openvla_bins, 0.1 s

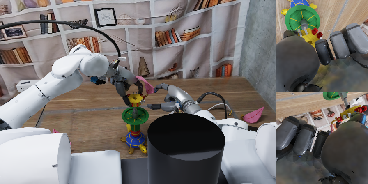R 58 33 872, -75 27 61, -30 67 -68, 66, tips -40 -136 230, -38 -213 230, -7 -148 128, 12 -151 122, 32 -151 116. L -24 30 900, 4 83 56, 40 -52 75, 59, tips -48 136 234, -50 208 233, -12 147 136, 10 150 133, 29 151 125. Camera 813, 0 -81 -59

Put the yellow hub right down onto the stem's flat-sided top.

128 128 128 128 128 128 176 128 128 128 128 128 128 128 128 128 128 128 128 128 128 128 128 128 128 128 128 128 44 128 128 128 128 128 128 128 128 128 128 128 128 128 128 128
